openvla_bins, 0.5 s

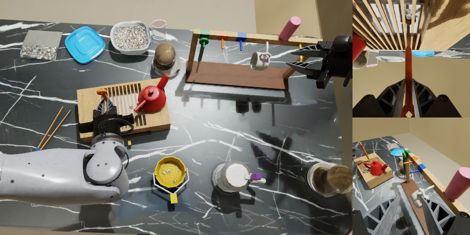R 290 -147 649, -72 -24 65, 52 -81 28, 32. L -199 -51 738, -19 -72 67, -98 17 -9, 10. Camera 854, 4 -30 -95

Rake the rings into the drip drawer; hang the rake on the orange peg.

128 128 128 128 128 128 99 130 139 124 129 128 128 0
